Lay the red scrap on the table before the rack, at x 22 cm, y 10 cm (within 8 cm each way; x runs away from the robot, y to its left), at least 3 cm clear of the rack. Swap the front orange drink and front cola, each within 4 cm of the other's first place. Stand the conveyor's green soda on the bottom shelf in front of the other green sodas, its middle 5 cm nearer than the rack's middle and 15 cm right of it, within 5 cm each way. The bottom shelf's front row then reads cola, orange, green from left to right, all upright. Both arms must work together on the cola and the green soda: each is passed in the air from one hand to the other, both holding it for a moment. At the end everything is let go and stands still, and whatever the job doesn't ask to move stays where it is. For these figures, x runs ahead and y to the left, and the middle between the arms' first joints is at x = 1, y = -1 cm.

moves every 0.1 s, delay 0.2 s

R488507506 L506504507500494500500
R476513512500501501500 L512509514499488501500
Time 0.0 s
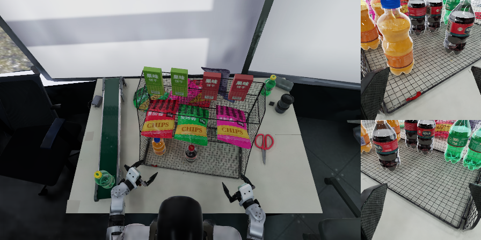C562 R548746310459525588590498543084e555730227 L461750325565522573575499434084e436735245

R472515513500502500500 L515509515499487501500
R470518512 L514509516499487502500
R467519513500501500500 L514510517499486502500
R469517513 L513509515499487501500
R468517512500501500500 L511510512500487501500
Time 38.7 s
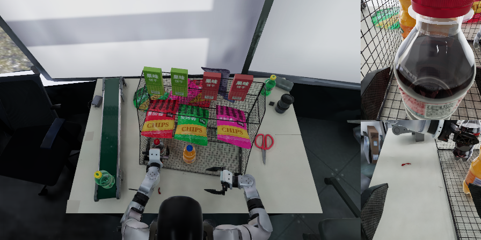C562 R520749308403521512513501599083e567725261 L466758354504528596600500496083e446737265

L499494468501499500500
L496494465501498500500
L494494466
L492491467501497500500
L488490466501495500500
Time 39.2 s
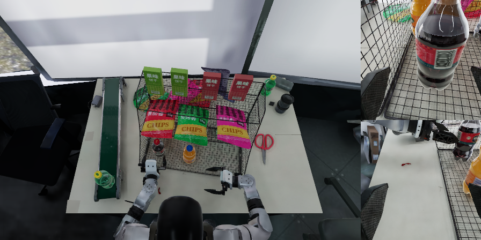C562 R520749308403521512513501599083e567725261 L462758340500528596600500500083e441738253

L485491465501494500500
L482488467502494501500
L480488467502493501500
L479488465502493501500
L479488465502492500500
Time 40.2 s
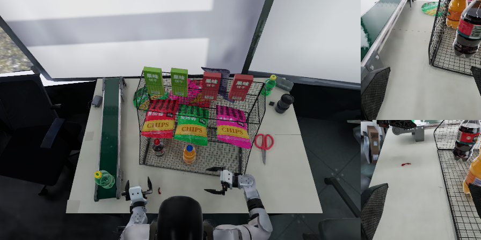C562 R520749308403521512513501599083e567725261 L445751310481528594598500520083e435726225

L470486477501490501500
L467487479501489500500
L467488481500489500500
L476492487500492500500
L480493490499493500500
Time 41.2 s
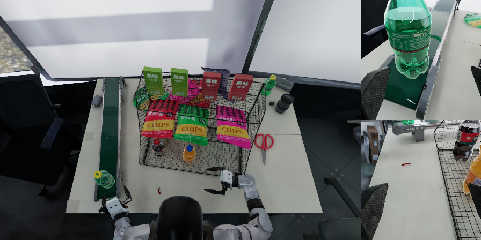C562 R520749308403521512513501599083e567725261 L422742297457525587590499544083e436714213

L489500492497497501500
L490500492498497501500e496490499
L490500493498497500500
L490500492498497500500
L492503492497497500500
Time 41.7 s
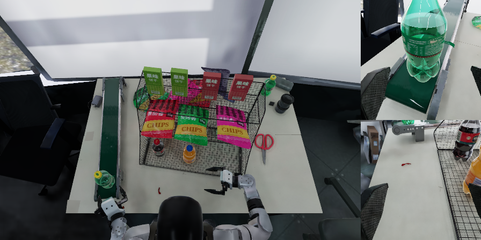C562 R520749308403521512513501599083e567725261 L419740296453524585588499548083e436712213

L494503494497498501500
L497504495497499501500
L497504495497499501500
L498504495497499501500
L498504495497499501500
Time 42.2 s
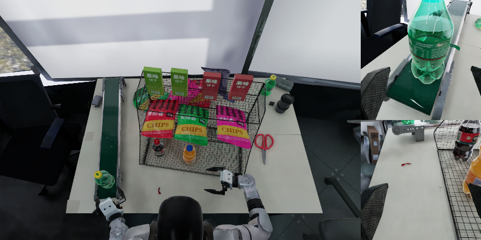C562 R520749308403521512513501599083e567725261 L417740295452524584587498550083e435711213

L498503496
L499502497
L499501498
hold
hold
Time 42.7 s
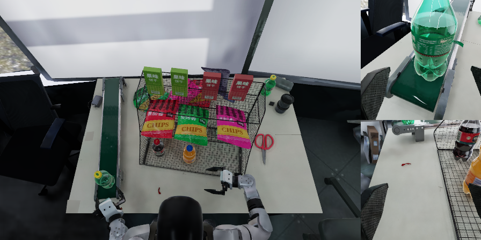C562 R520749308403521512513501599083e567725261 L416741294451526583586500551083e435710213

hold
L496500511
L492500522
L488501528
L486503524
L487503519
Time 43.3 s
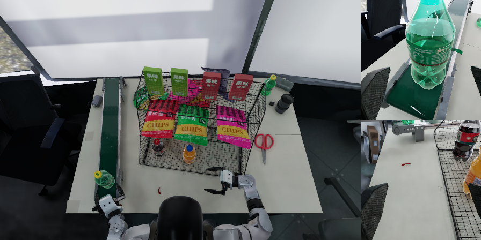C562 R520749308403521512513501599083e567725261 L415740299452525584587501550083e432712216

L488502516
L490501514
L491500512
L492500510
L493499508
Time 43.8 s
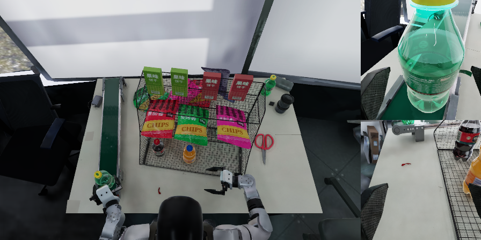C562 R520749308403521512513501599083e567725261 L411741307451526583586501550083e428716223

L494499509
L494498509
L494498509
L496498507
L498498504501500499460
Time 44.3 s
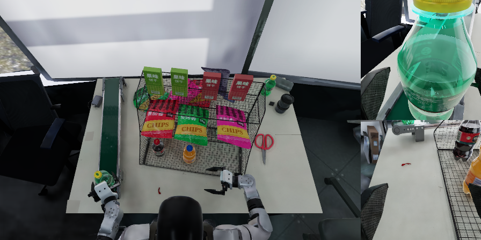C562 R520749308403521512513501599083e567725261 L408741310451527583586501551083e426717226

L499498503501500499460
L499497503501500500460
L499497502501500500460
L499497502501500500460
L499497502501500500460
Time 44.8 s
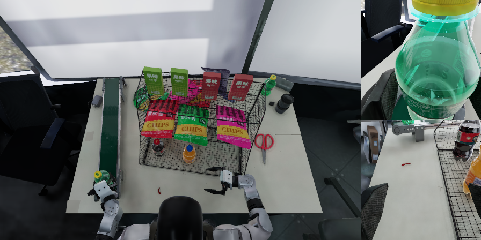C562 R520749308403521512513501599083e567725261 L408742311451527583586501551061e426717227

L499498502
L500498501
L500498501
L500498501
L500498501
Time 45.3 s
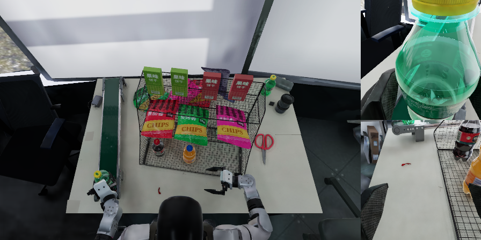C562 R520749308403521512513501599083e567725261 L407742312451527583586501551061e425717227

L500498501
L500498501
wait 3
L505491499501502500490
L510483498501503500490
L519481499501508500490
L525484501501511499490
L532492501500516499490
L538495503500519499490
L541498503500522500490
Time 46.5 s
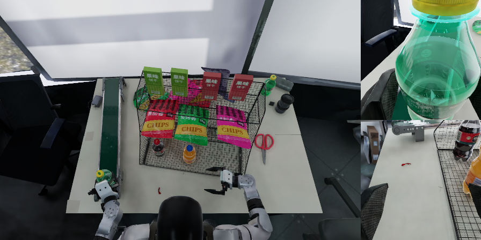C562 R520749308403521512513500599083e567725261 L413736311459527587590501543061e424712225

L543499503501523500490
L544502502500524499490
L544502502500524499490
L545502501500524499490
L545502500500523499490
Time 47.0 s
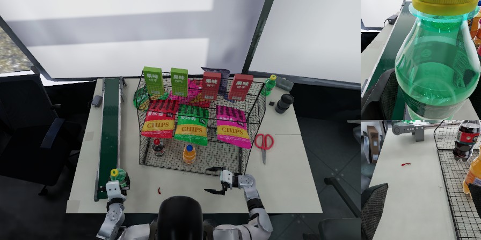C562 R520749308403521512513500599083e567725261 L430735313489527596599501512061e423709225

L546502499500523498490
L547502499500523498490
L547503498500523498490
L548505496499523498490
L532506495498515499490
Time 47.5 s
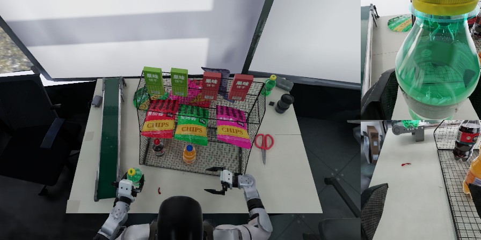C562 R520749308403521512513500599083e567725261 L449735314522526594597502477061e421709228

L532507494497515499490
L537505495498517499490
L533504495499515498490
L533506494498516498490
L537507493497518498490
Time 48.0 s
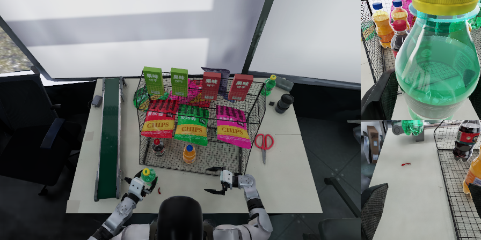C562 R520749308403521512513500599083e567725261 L465736313546526585588502452061e420711235

L530505495498514499490
L532509493497515499490
L536509493497517499490
L531506494497514499490
L532508492496515499490
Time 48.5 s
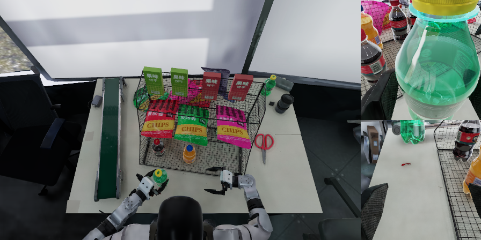C562 R520749308403521512513500599083e567725261 L478737312564525573575502433061e420715242

L537509492496518499490
L532504494498515498490
L531508494496514500490
L532508495497513500490
L533504497498513499490
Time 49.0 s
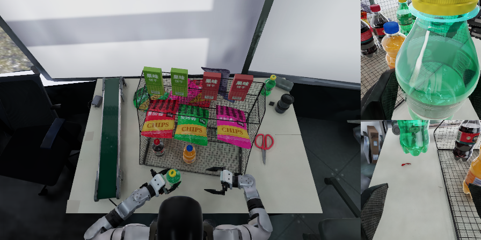C562 R520749308403521512513500599083e567725261 L492738311579526556558502418061e422721252

L528506497497509499490
L523506500497506500490
L522503501498504499490
L518503501498503499490
L516502500498503499490
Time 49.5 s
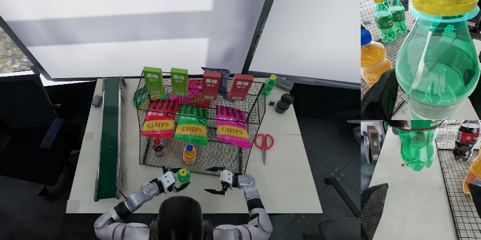C562 R520749308403521512513500599083e567725261 L503739311585526545546501411061e427726260

L514500500
L513499500
L513499500
L513499500
L512499499500503499490
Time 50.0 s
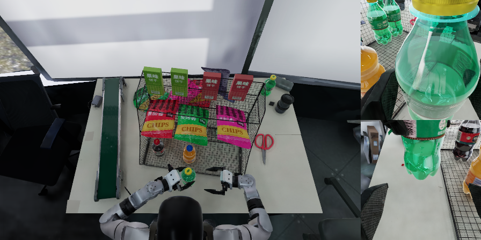C562 R520749308403521512513500599083e567725261 L507740313586527543545500411061e430728264

L509499498
L507498498
L507497496
L507496497
L507496496
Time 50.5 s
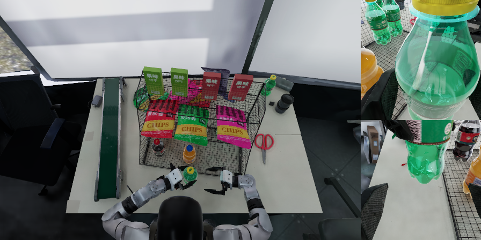C562 R520749308403521512513500599083e567725261 L509741314586528543544501410061e432729266

L507496496
L505497497
L503498498
L502498499
L501498499
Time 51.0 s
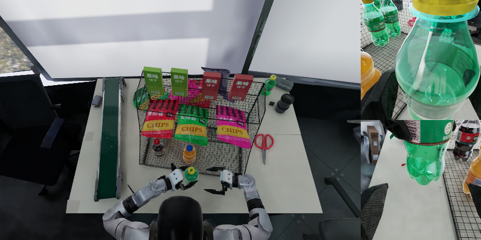C562 R520749308403521512513500599083e567725261 L510740313587527542543500410061e432729266

hold
hold
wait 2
R485500501
R472500502
R465501501
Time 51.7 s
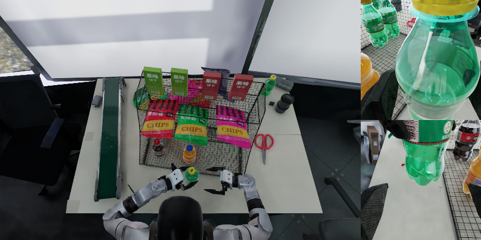C562 R520749308403521513513500599083e566725261 L511740313587527541543500410061e432729266

R476502500
R480502500
R482501500
R480501499
R483501499
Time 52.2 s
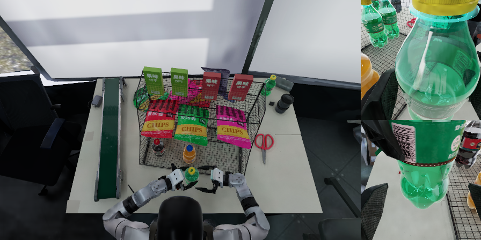C562 R510749310403521513514500599083e565726262 L511740313587527541543500410061e432729266

R486501499
R488501500
R489501500
R489501499
R489501499
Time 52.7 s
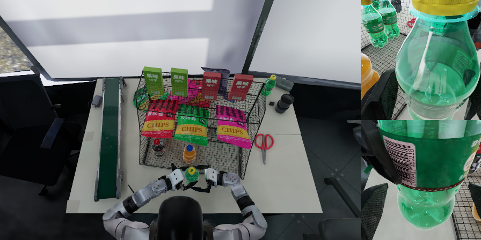C562 R504749310403521513514500599083e563728263 L511740313587527541543500410061e432729266

R491500499
R494500499500499500460
R497500498500499500460
R497500498500499500460
R498500499501499500460
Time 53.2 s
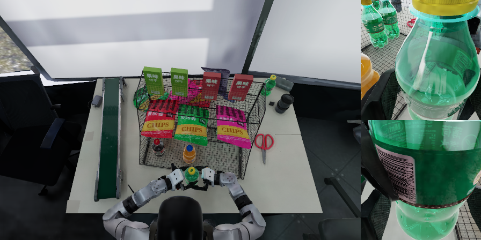C562 R501749310403521513513501599064e562728264 L511740313587527541543500410061e432729266

R497500499501499500460
R498500499501499500460
R498500499
hold
hold
